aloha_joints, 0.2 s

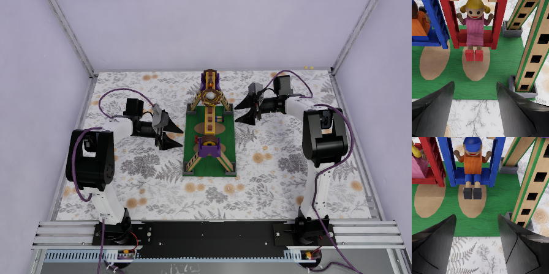R joints 6 122 83 -16 -77 -58, 433 -98 103, 2 98 -19, 100 -1 6, 53. L joints -5 105 60 -23 78 68, 329 121 95, 1 -98 -20, -100 -1 -1, 55. Camera -169 11 944, 51 1 -86, 1 -100 -1
[-0.079, 1.825, 1.040, -0.405, 1.365, 1.179, 0.61, 0.104, 2.134, 1.444, -0.281, -1.347, -1.016, 0.58]

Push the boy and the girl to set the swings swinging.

[-0.079, 1.825, 1.040, -0.405, 1.365, 1.179, 0.60, 0.113, 2.157, 1.448, -0.300, -1.352, -1.004, 0.60]
